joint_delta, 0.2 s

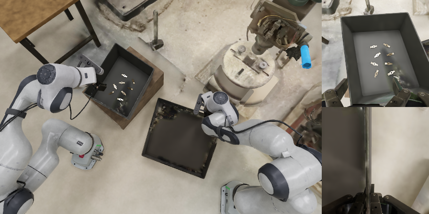R joints 23 8 15 -140 -9 149 -42, 388 -175 93, 5 -1 -100, 100 -4 5, 5. L joints -9 -71 -1 -159 -2 112 11, 300 420 406, 40 -9 -91, -35 -94 -6, 88. Camera -18 -6 1343, 28 9 -95, 30 -95 0

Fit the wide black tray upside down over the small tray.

R519379514423467510573495 L453485486520474455520500
